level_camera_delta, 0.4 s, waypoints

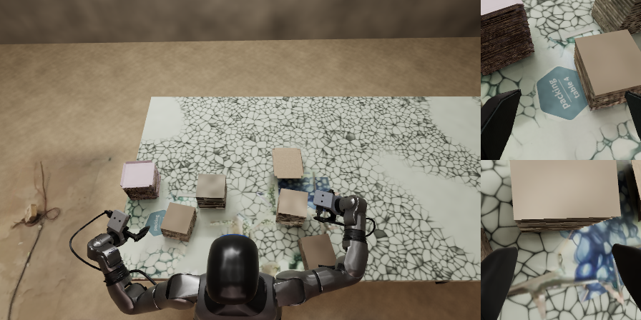R 277 973 412, -50 82 29, 24 -19 95, 74. L -351 956 348, 40 58 71, 88 -5 -46, 82. Camera 1107, 0 85 53, 100 0 0

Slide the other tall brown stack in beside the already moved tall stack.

R500541506496497497499 L528543499498519509500
